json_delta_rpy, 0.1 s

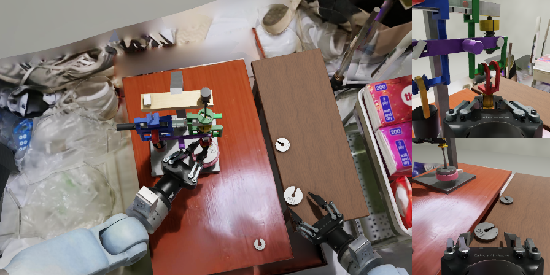R 329 -251 20, 77 40 -50, 47 -88 1, 60. L 473 -40 138, 70 -66 -26, -68 -73 0, 18. Camera 108 6 1352, 30 -4 -95, -13 -99 0

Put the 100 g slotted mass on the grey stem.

{"right": {"position": {"x": 3.3, "y": 1.4, "z": -1.4}}, "left": {"grip": 0.00}}
